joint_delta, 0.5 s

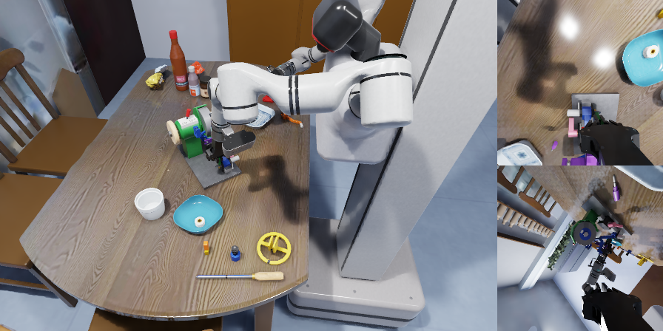R joints 0 94 -94 -36 -35 -104 195, 272 -220 231, 46 88 11, -70 44 -56, 11. L joints -83 -96 159 67 95 51 -20, 376 -5 79, 16 -20 -97, 78 63 0, 9. Camera 158 725 807, 11 -70 -71, -99 -15 -1

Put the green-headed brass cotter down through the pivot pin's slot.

R500500500500500500500499 L521487473495533517504491
